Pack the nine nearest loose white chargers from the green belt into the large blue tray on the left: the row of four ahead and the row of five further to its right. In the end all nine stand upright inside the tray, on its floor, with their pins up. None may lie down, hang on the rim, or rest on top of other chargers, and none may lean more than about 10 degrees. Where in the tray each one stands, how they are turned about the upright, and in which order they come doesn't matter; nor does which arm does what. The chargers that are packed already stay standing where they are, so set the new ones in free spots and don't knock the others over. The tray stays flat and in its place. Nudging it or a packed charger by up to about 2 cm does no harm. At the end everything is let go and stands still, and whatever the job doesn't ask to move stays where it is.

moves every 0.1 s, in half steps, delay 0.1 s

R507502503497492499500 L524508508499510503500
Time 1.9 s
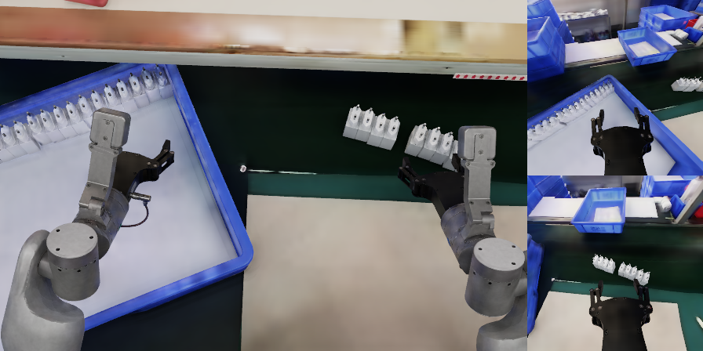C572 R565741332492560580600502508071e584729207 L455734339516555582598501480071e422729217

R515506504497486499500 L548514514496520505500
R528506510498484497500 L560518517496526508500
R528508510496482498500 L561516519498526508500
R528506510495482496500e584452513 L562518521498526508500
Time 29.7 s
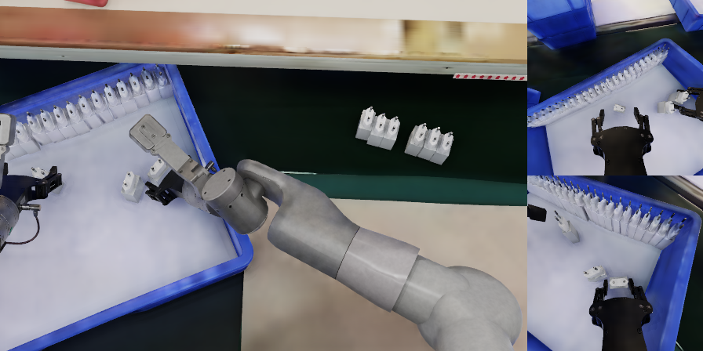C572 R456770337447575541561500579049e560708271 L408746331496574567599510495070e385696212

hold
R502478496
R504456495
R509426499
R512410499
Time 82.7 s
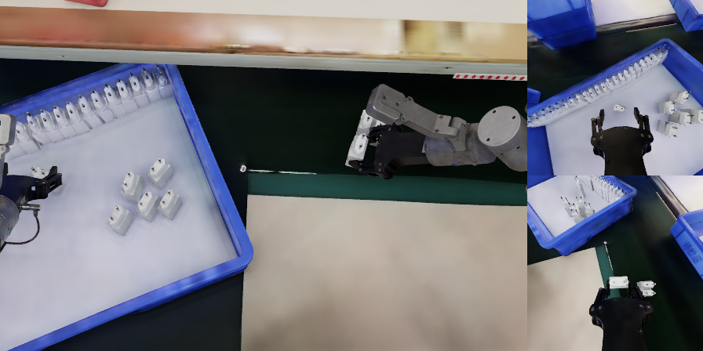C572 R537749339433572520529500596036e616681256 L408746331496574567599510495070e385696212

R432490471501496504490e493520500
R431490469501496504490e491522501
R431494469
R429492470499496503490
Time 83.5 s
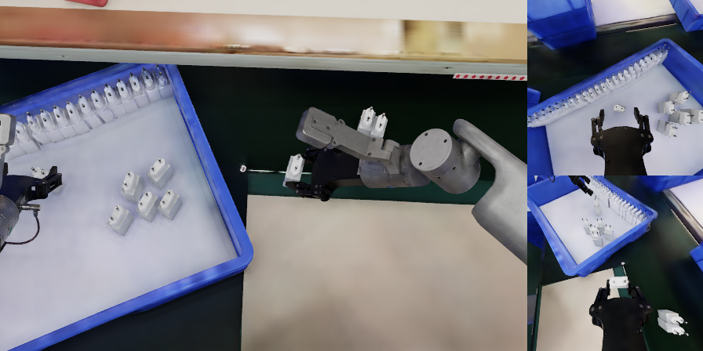C572 R511745328430569518525500597036e611686258 L408746331496574567599510495070e385696212

R429494470501496502490
R428494469
R428498469500496500490
R428498469e462530518
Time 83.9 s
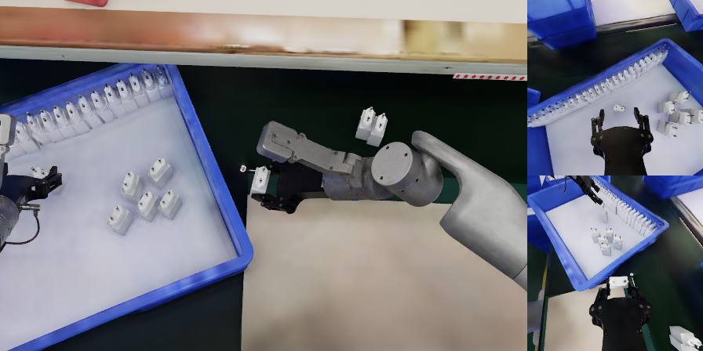C572 R497743323429568517523500597036e607689262 L408746331496574567599510495070e385696212

R428498469499496498490e459532518
R427500467497494499490
R427500467
R429500470501496497490
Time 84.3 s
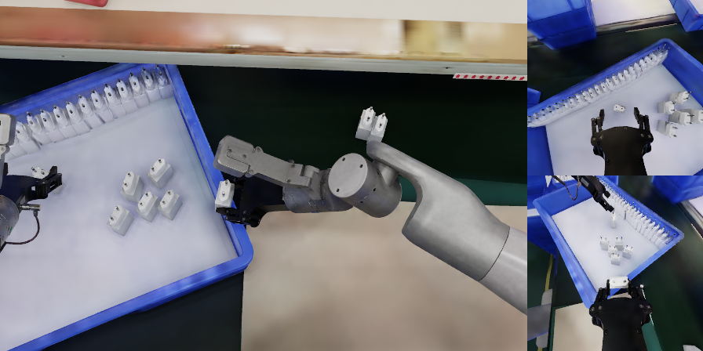C572 R484743318429569515521500598036e599694266 L408746331496574567599510495070e385696212

R429502466499496496490
R426500465498496497490
R427502467498496497490
R428502469499496498490
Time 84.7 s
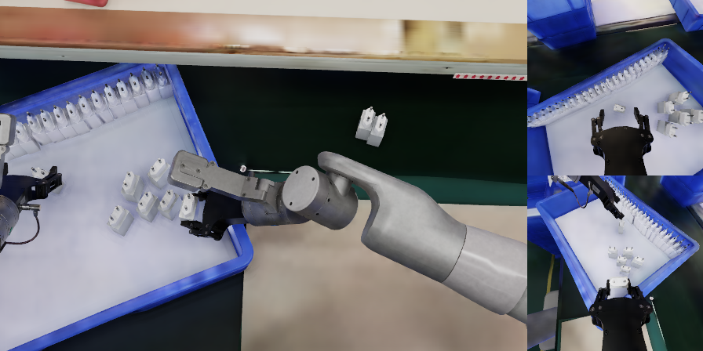C572 R470743312431571514519500598036e589698270 L408746331496574567599510495070e385696212

R428502469499496498490
R430504468499496496490
R430506468499494496490
R429510466498494497490
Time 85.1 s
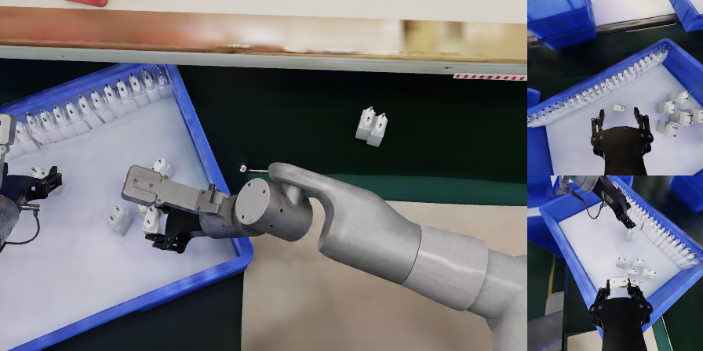C572 R457743307432573512517500599036e577701273 L408746331496574567599510495070e385696212

R435522471
R438532472501498497490
R450550476e455504504
R458560477499496498490e462502501
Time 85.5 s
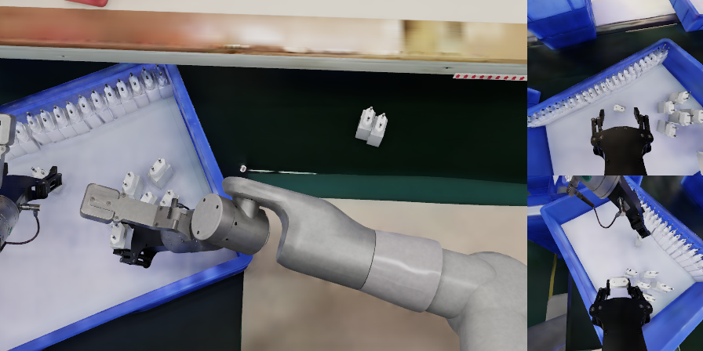C572 R445747302433574510515500599036e566703274 L408746331496574567599510495070e385696212

R479570490
R486572493
R496572493
R498568494
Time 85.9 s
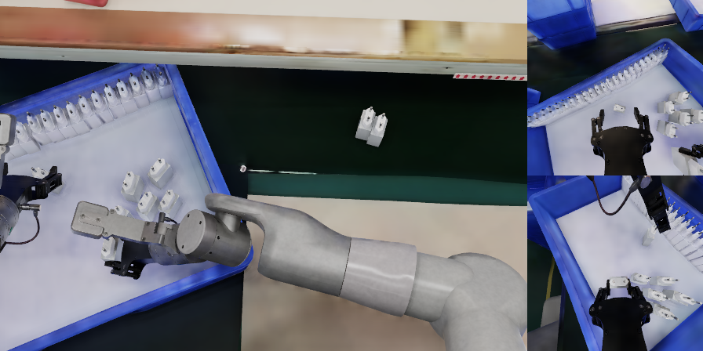C572 R440760301433574510514500599036e561704273 L408746331496574567599510495070e385696212

R499552496
R498538494
R498518497499500498514
R499510496499500498514
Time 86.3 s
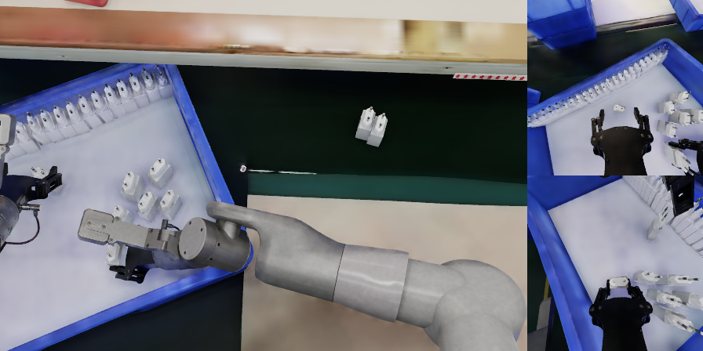C572 R440769300434574509514500599036e560707272 L408746331496574567599510495070e385696212

R499504496500500500512
R501504497
hold
hold
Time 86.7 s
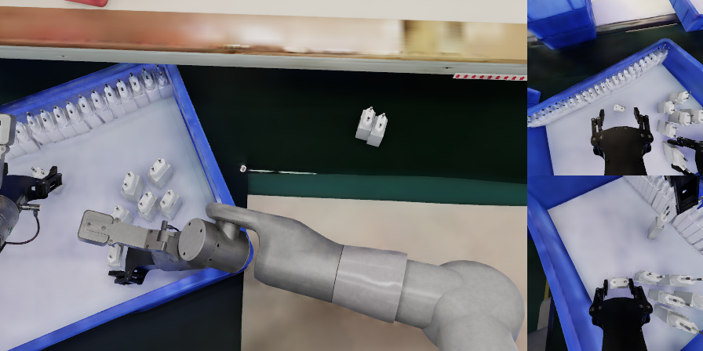C572 R440769300434574509514500599048e560707272 L408746331496574567599510495070e385696212

hold
R503478498
R506456498
R508426502
R512412504
R515406504
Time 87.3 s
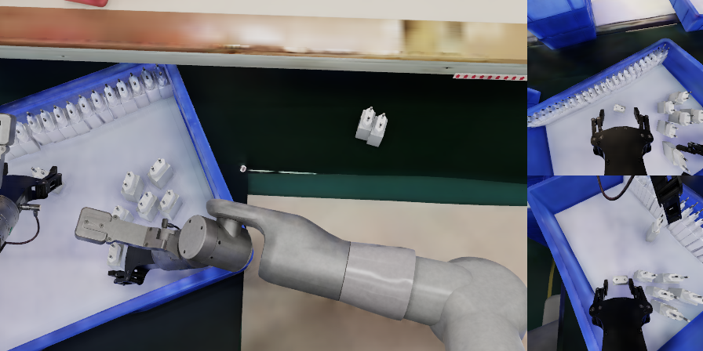C572 R441760299434575509514501599048e562705273 L408746331496574567599510495070e385696212

R517410503
R509446503
R501478504
R501496502
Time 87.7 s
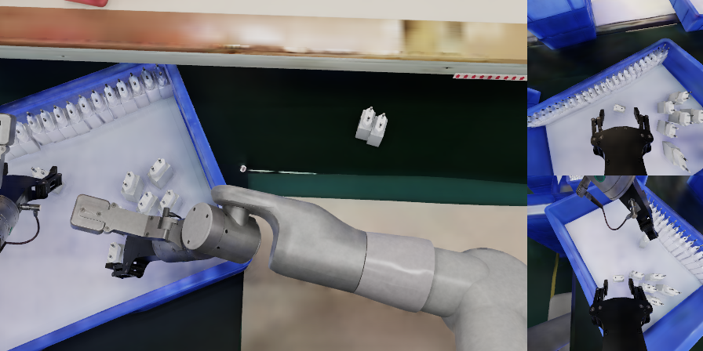C572 R444747299434574509514500599048e565702275 L408746331496574567599510495070e385696212

hold
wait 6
R524500515500502500522
R549500527500502500522
R565502536500504500516
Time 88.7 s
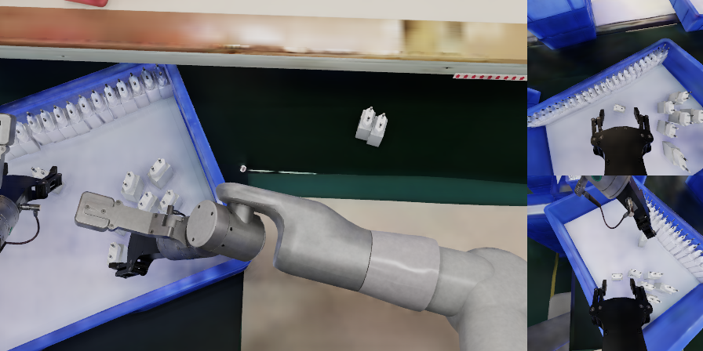C572 R446746301434574509514500599061e568701275 L408746331496574567599510495070e385696212

R568502536
R568502536500504500500
R569500538501506497500
R569500538e554470498
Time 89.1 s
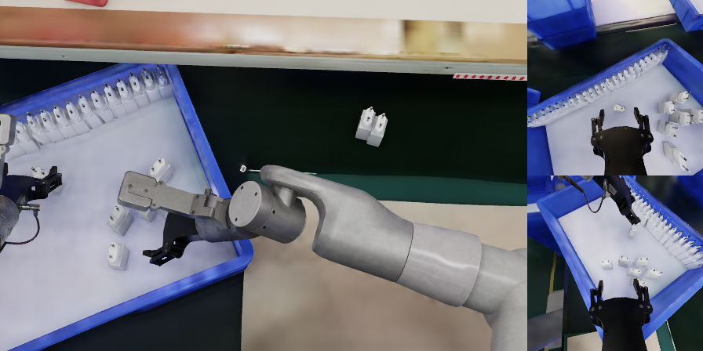C572 R459747307434574511517501599070e579698274 L408746331496574567599510495070e385696212

R568500536500504500500e553470496
R570502540
R570502535500504500500
R571502537502506499500
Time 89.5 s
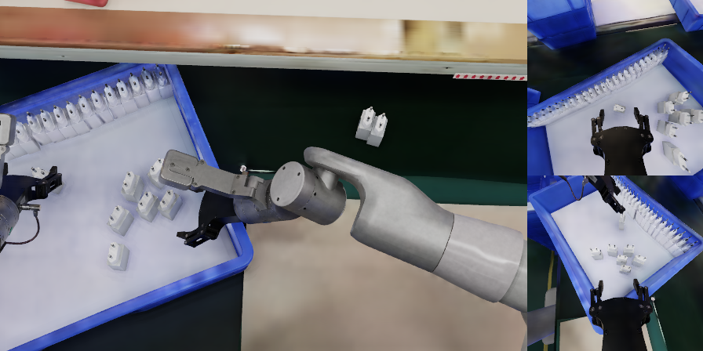C572 R472746314434574512519501598070e589693273 L408746331496574567599510495070e385696212

R570504535
R568504536500504500500
R569504538
R571506537501506497500
